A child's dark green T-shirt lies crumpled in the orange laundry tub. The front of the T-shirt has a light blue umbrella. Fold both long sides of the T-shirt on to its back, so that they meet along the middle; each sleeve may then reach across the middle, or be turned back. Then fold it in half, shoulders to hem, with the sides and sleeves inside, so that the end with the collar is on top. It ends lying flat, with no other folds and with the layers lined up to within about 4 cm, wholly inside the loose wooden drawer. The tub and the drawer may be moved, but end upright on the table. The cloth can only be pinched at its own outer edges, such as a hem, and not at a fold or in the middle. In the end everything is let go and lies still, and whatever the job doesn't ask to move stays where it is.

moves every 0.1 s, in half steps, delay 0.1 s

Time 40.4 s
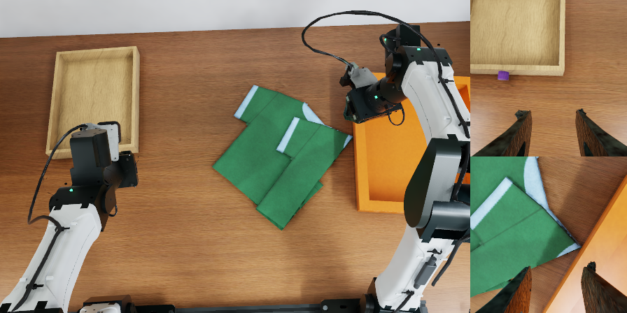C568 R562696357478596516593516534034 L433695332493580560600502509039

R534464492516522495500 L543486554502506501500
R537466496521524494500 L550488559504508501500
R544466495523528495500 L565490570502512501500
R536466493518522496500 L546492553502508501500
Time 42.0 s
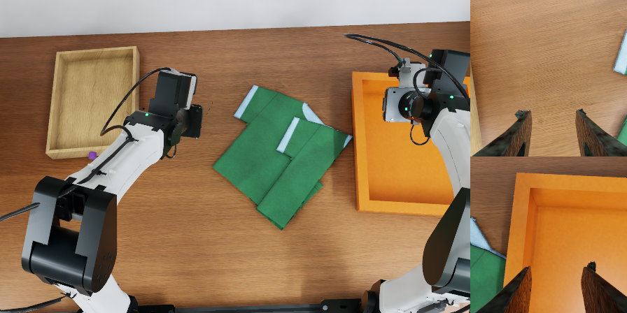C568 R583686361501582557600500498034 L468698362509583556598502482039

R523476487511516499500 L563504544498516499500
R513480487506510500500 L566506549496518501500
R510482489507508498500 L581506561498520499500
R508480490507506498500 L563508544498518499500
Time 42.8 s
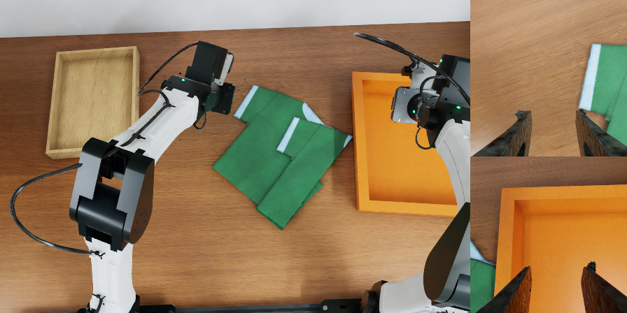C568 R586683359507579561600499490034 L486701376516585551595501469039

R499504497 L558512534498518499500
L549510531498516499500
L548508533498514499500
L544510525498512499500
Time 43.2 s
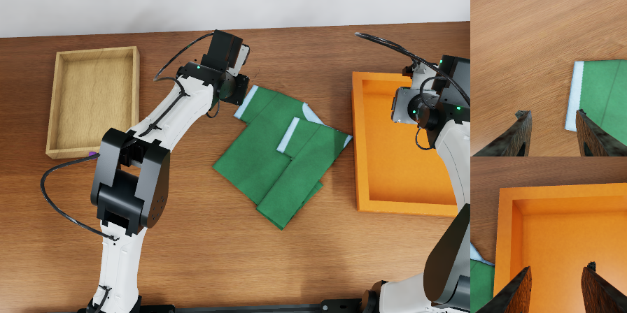C568 R587683359507579561599499489034 L494702382519585549593500463039

L539510521498512499500
L534510518498510499500
L530510516498510499500
L529510514498510499500
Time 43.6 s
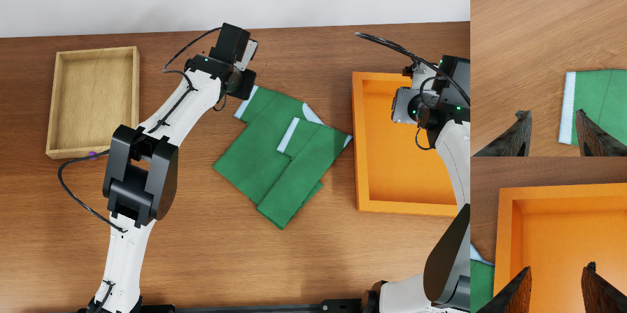C568 R587683359507579561599499489034 L498702385521585547592500460039

L530510512498510499500
L530510512498510499500
L527510509498508499500
L522510505500506500500
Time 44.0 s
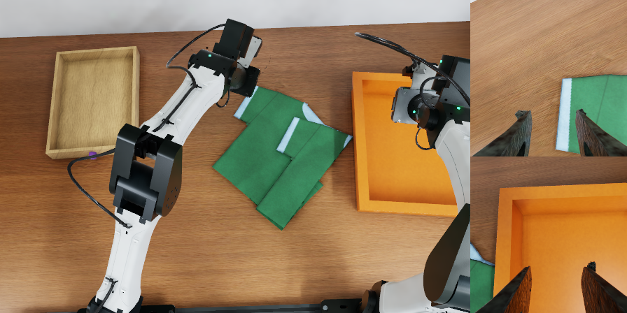C568 R587683359507579561599499489034 L500702387522586546591499458039

L518510504
L514510503
L514510503
L514510503
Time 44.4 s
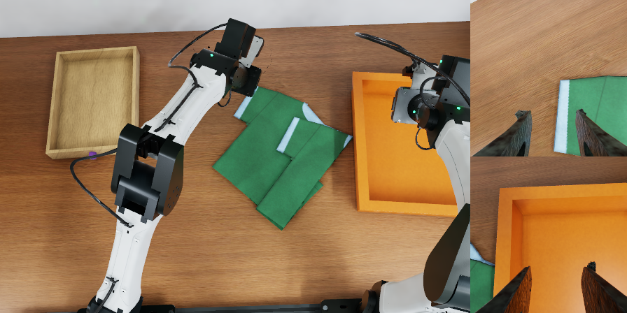C568 R587683359507579561599499489034 L501702387523586546590499457039

L512510502
L508506501
hold
hold
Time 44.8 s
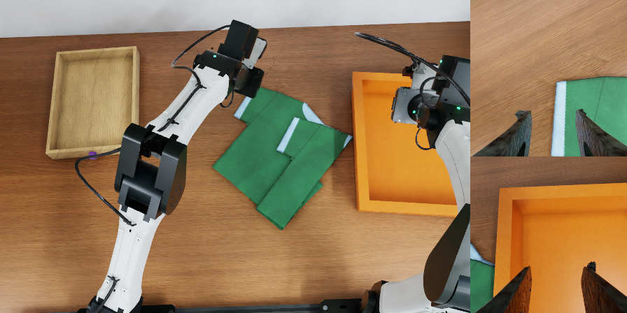C568 R587683359507579561599499489034 L502704387523586546590499456039

hold
hold
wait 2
L507526504498506499500
L513546506498510499500
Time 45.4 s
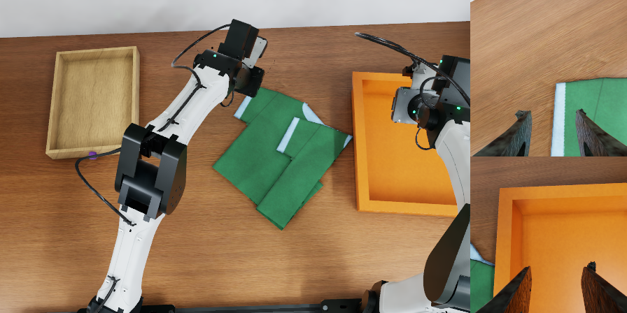C568 R587683359507579561599499489034 L503704388524586546589499455039

L513554506497510501500
L509552503499508502500
L507536504
L505526504
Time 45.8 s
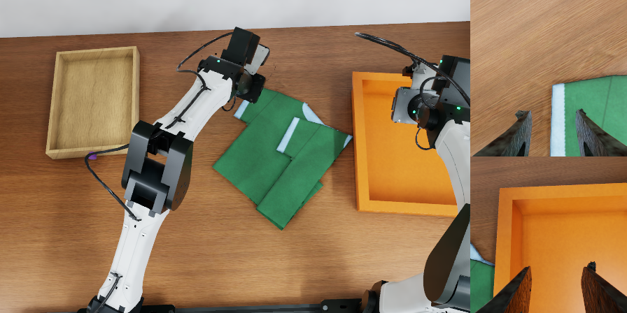C568 R587683359507579561599499489034 L504712388525586544587499452039

L501526496
L497538489
L496544486495500503500
L494548485493500502500
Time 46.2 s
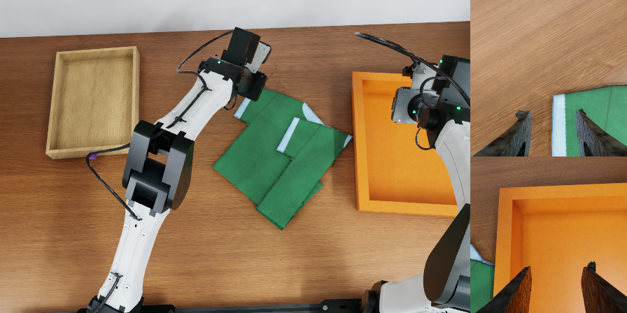C568 R587683359507579561599499489034 L505712390527584547587500451039

L495548484493500502500
L494548485493500502500
L494546485493500502500
L494540485495500503500
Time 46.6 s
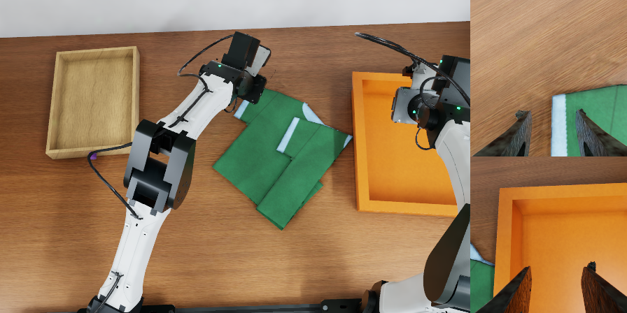C568 R587683359507579561599499489034 L505715390527585546587499451039

L494534485495500503500
L494528485495500503500
L494526485495500503500
L494526485495500503500
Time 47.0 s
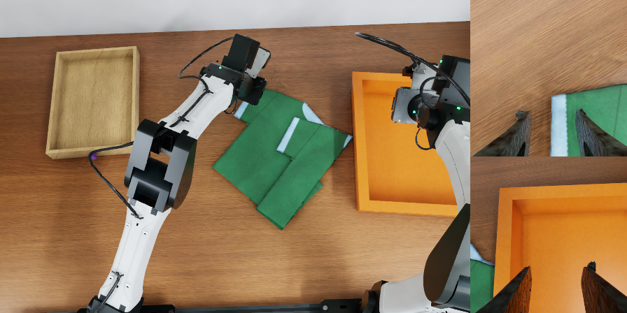C568 R587683359507579561599499489034 L505717390527585546587499451039

L494526485495500503500
L495518490
L497508495
L499504497
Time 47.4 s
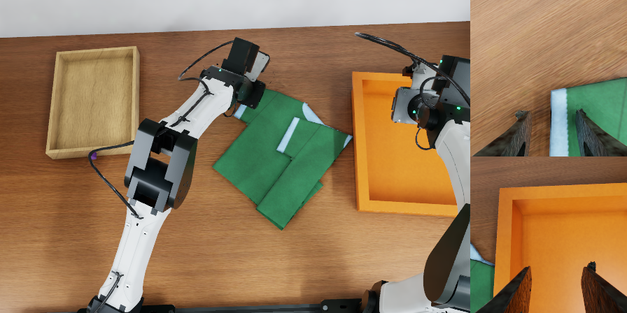C568 R587683359507579561599499489034 L505719389526586544587499451039

L499504497
L499504497
L499504497
L499504497
L499504497
L499504497
L499504497
L499504497
L499504497
L499504497497500501462
L499504497497500501462
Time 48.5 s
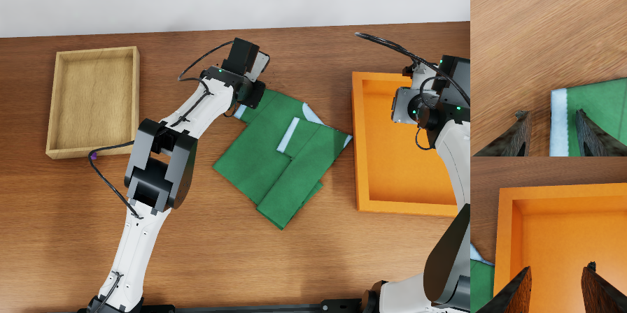C568 R587683359507579561599499489034 L505719389526585545587499451027

L497506497499498502486
L501504498500500500490
L501504498498500499490
L501502498498500499490
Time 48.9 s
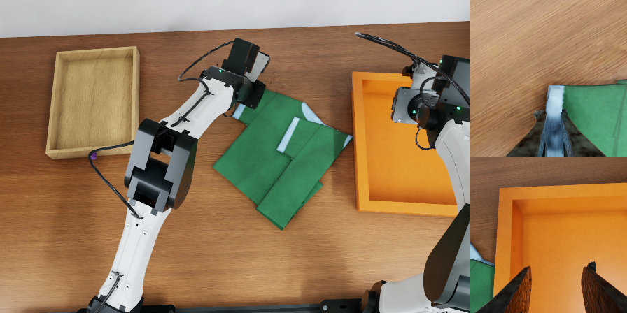C568 R587683359507579561599499489034 L505720389526586545587499451012

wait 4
L500462500
L500422500
L504382499506500500490
L511346506518500497490
L513350517523500493490
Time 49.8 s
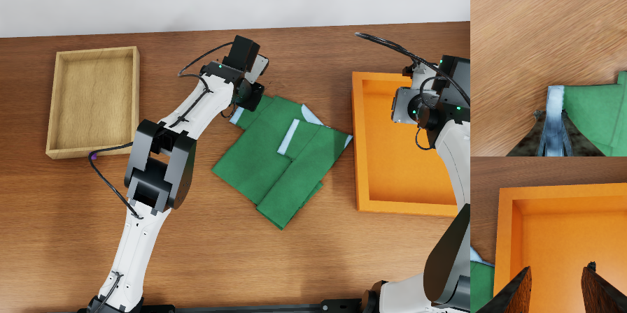C568 R587683359507579561599499489034 L503719384523591536587498450012

L517354531528498490490
L513330519542500495490
L509346518539498498490
L509320497547500503490
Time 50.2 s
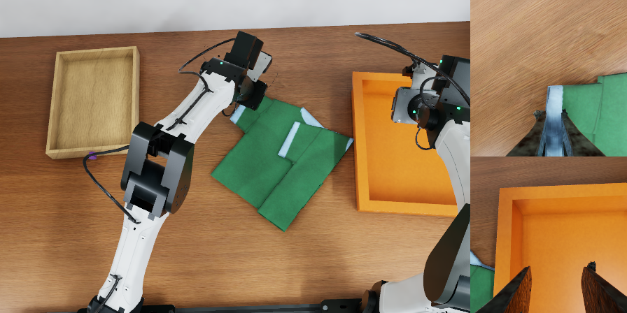C568 R587683359507579561599499489034 L505711382523589539586499449012

L504346506542500501490
L498338487546498507490
L497324478552498509490
L493346483544498508490
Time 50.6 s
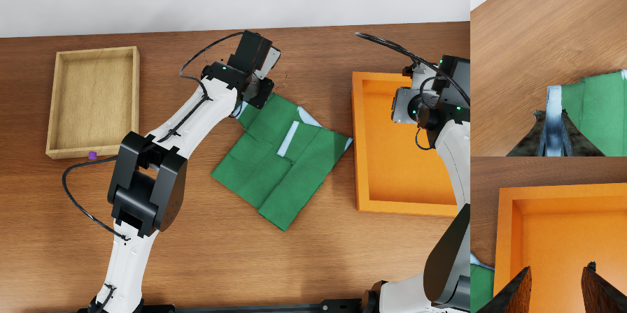C568 R587683359507579561599499489034 L507697378522584550585509448012

L496324482550498508490
L491316476554498509490
L485348480544496508490
L489332475550496508490
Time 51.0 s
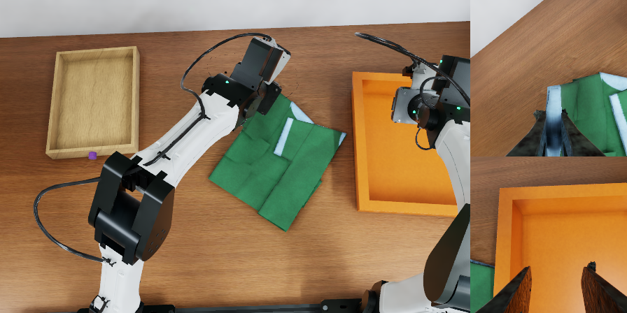C568 R587683359507579561599499489034 L509682371519576562582522447012

L487322468554496509490
L484350473544494508490
L487332468547496505490
L485324461551496504490
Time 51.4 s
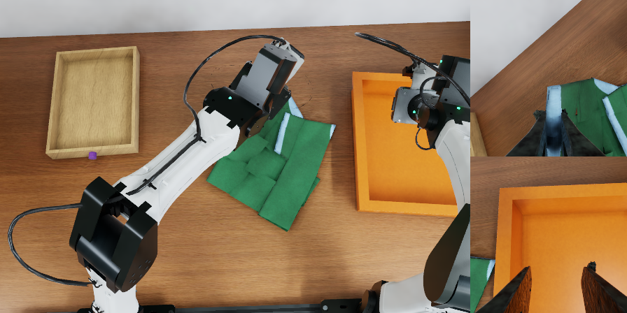C568 R587683359507579561599499489034 L511667365517566573579535450012

L483350469543496504490
L487336458536502493490
L485328451530508485490
L483354461526506485490
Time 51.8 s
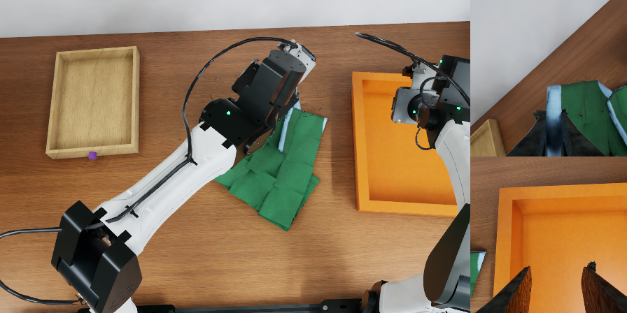C568 R587683359507579561599499489034 L513654359519556581576544452012

L494338449527512482490
L501334439526516479490
L500354449521514480490
L502326444525516475490
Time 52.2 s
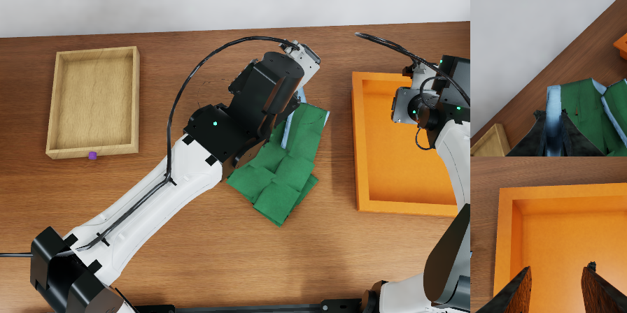C568 R587683359507579561599499489034 L514642351526552581574544448012

L494344462525510477490
L499324447528514473490
L492346460525510477490
L495328444526514473490
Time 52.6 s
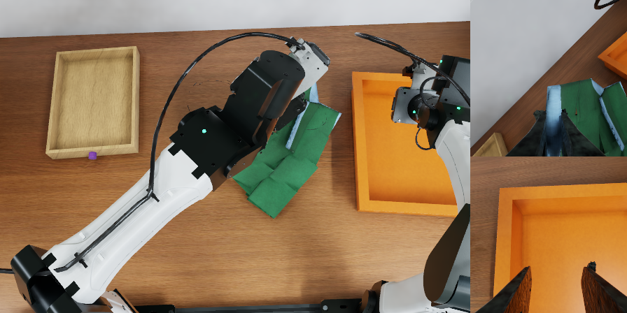C568 R587683359507579561599499489034 L517632346534549580571542444012

L489348456525510477490
L492328441526514473490
L486350453525510475490
L489328437527514471490
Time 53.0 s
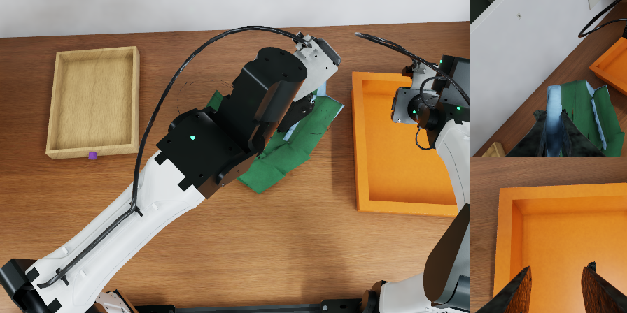C568 R587683359507579561599499489034 L519622340542545579569541440012

L483352450523510474490
L487328437526514473490
L479356449523510476490
L485340436524514472490
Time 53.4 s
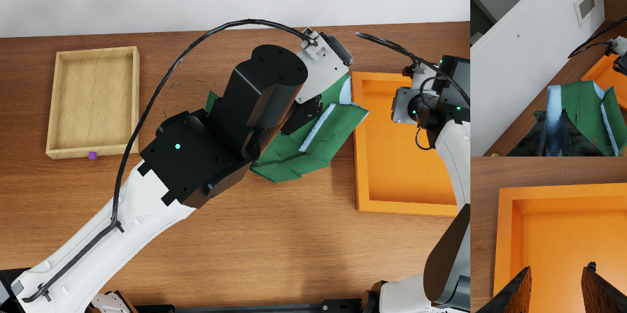C568 R587683359507579561599499489034 L522611334549540577567540437012

L489338425525518470490
L485352436524514472490
L487360430516518470490
L487368424508520469490
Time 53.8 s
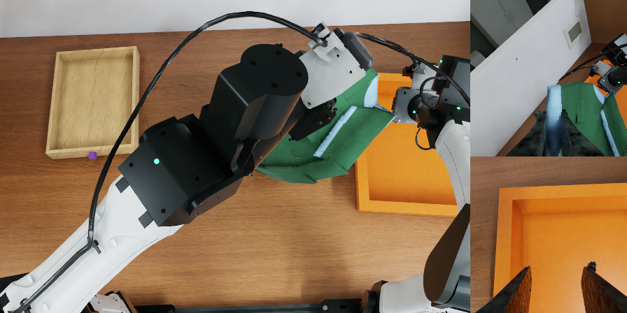C568 R587683359507579561599499489034 L525598326559533574563538433012

L498364411501526460490
L507376408492528455490
L501408433492520461490
L502422437487518462490
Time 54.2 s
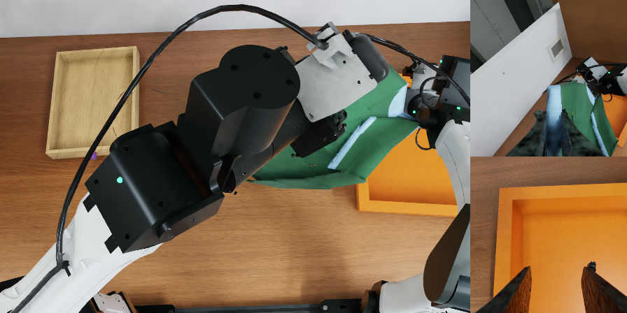C568 R587683359507579561599499489034 L527587315571528564557529424012

L499428439487518464490
L498422436487518464490
L487426449494512468490
L485428457496510469490
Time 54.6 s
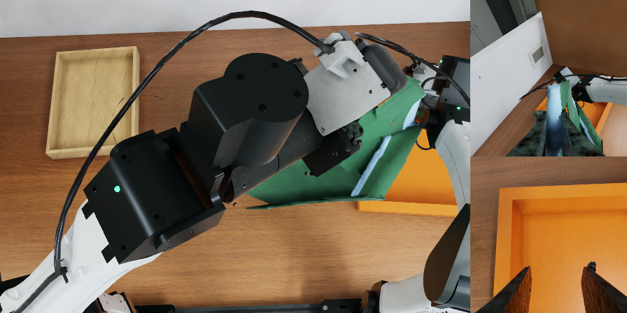C568 R587683359507579561599499489034 L532585308579528554552517416012

L482430460495510471490
L480428460497508472490
L480428460499508472490
L477426463501506473490
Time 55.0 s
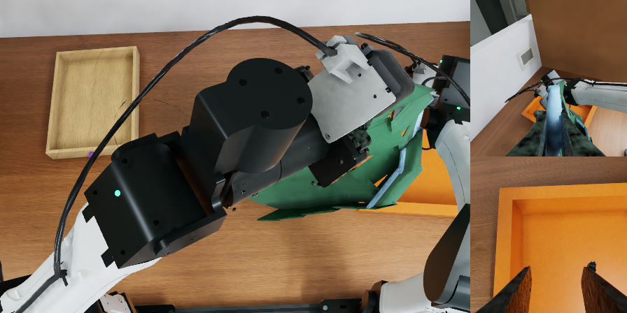C568 R587683359507579561599499489034 L534585304583527549548509413012

L473424466501506473490
L473424466501506473490
L473422466501506471490
L470422469502504473490
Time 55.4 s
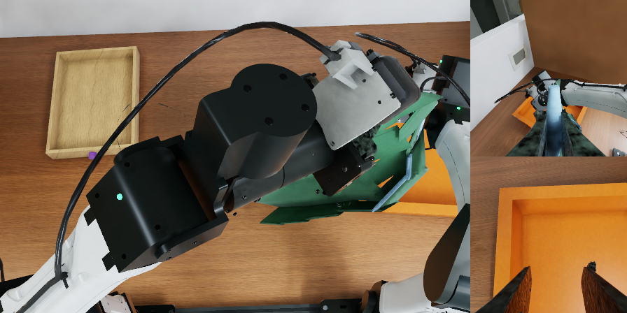C568 R587683359507579561599499489034 L536585302586527544545504411012

L468426475504502476490
L465428480505500478490
L464428482507498479490
L464430482507498479490
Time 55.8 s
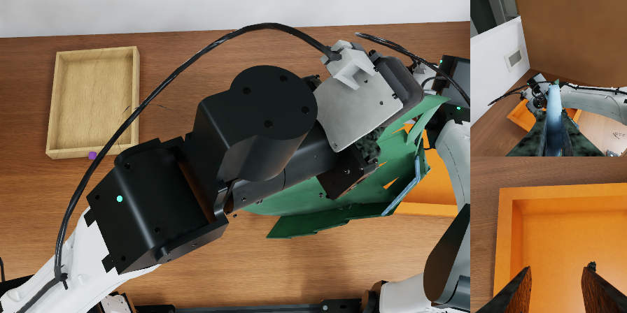C568 R587683359507579561599499489034 L536584301587525543544502410012

L466434482509498480490
L467440485508498482490
L466448487507498485490
L473462491505498491490
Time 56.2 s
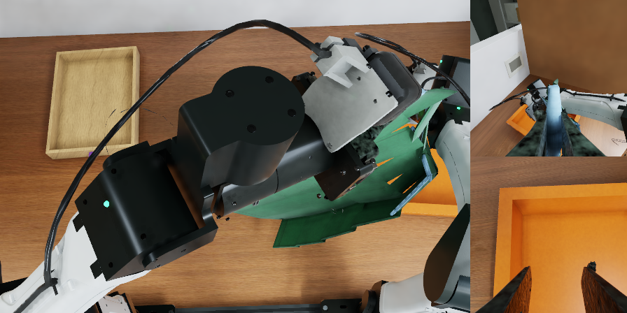C568 R587683359507579561599499489034 L534579299588520543544501410012

L486480497502498494490
hold
L506512506
L508514507
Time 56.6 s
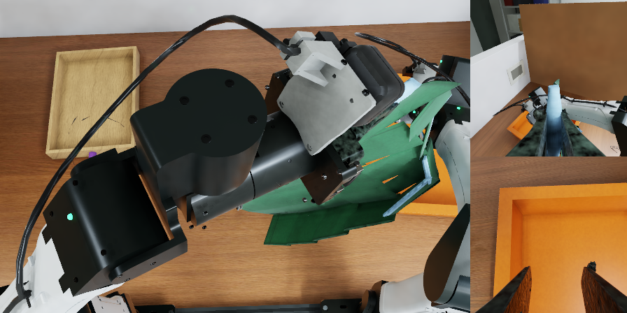C568 R587683359507579561599499489034 L531574297589514543544500410012

L506514506
L507514504
L507514504
L505510504
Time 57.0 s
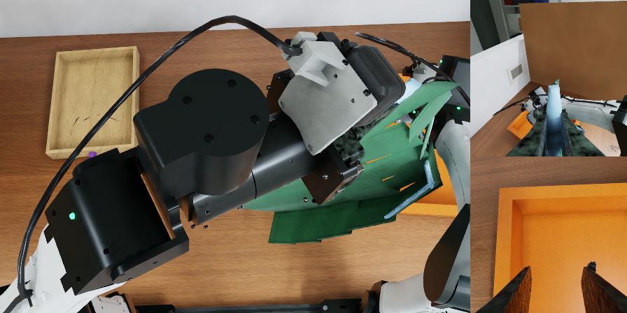C568 R587683359507579561599499489034 L531574298589515543544500410012

L503506503
L503504503
L503504503
L503504503
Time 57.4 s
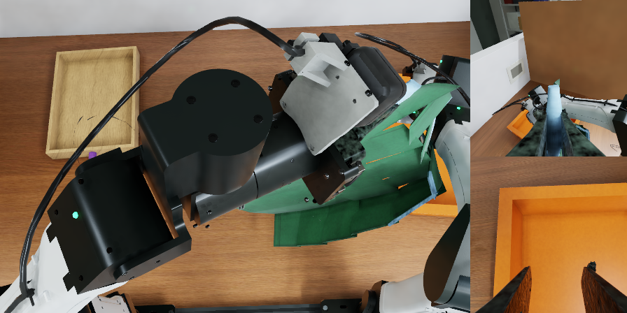C568 R587683359507579561599499489034 L532575298589515543544500410012

L503504503
L503504503
L503504503
L503504503
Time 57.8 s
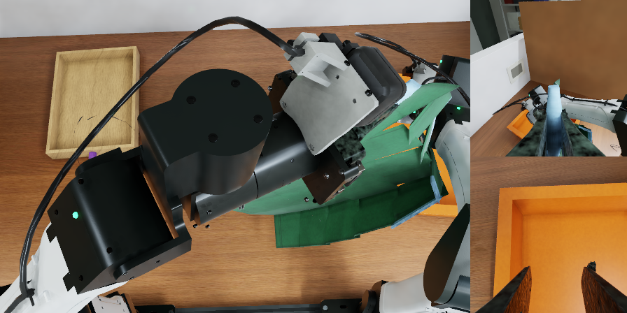C568 R587683359507579561599499489034 L532575298589515543544500410012

L504504501
L504504501
L501502503
L502502501
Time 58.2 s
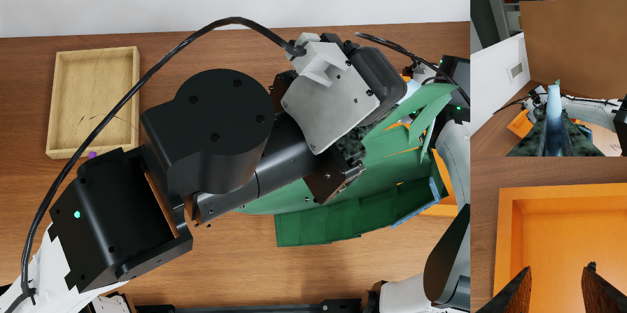C568 R587683359507579561599499489034 L532575298589516543544500410012

hold
hold
hold
hold
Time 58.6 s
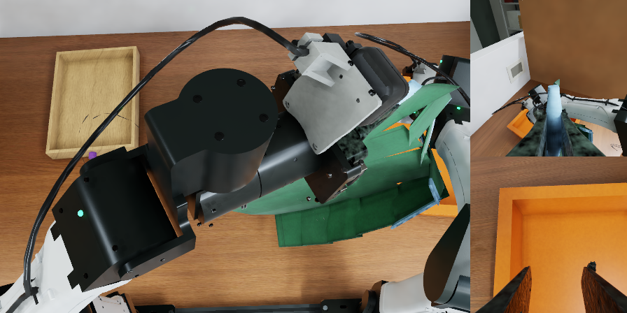C568 R587683359507579561599499489034 L532575298589516543544500410012

hold
L485510514503494499490
L471522530503490499490
L455530535503486499490
L441518539503482497490
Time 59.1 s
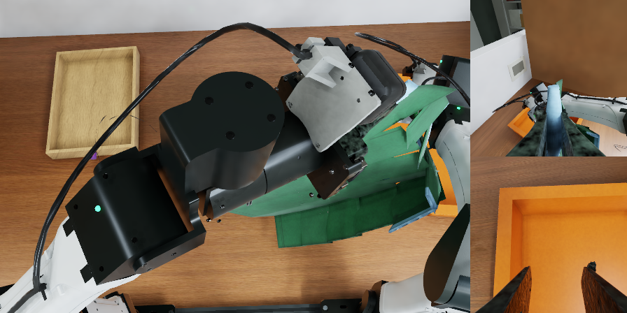C568 R587683359507579561599499489034 L532580301587517546546500411012

L436512534504484495490
L438510534504484493490
L442518536504484495490
L446524537504484495490
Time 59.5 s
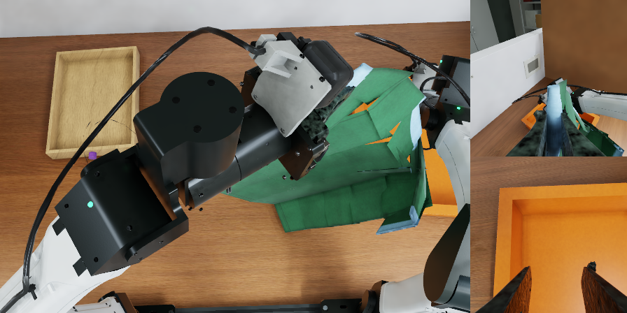C568 R587683359507579561599499489034 L524585309583514555555500417012

L445532539503484497490
L445536539503484497490
L443542538503480497490
L446546537503478497490
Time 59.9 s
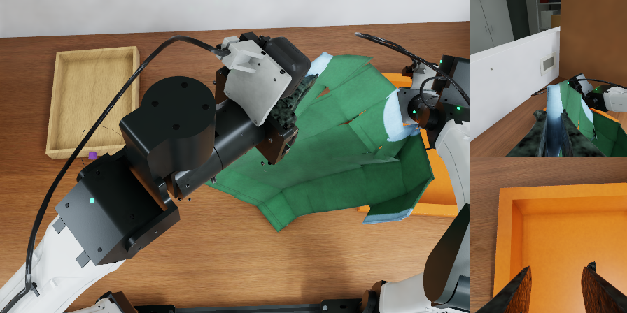C568 R587683359507579561599499489034 L517592317576512563564501423012

L456534525503482499490
L455534527503480499490
L451538532503478497490
L450538530503480497490
